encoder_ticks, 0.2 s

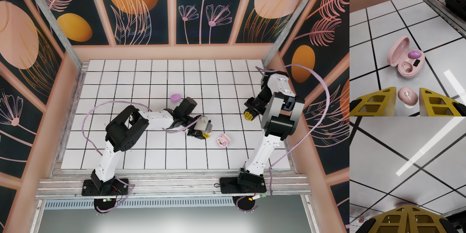R joints -18 117 91 -84 -12 30, 302 -365 83, -26 30 -92, -77 -64 1, 0. L joints -51 125 77 2 48 46, 231 -167 68, -27 -83 -48, -92 38 -14, 19. Camera -164 1 953, 48 -1 -88, -2 -100 0
1839,3378,3088,1091,1908,2389,0,1468,3465,2926,2075,2589,2569,19

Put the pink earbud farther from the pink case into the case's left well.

1839,3378,3088,1091,1908,2389,0,1457,3497,2957,2136,2637,2593,15
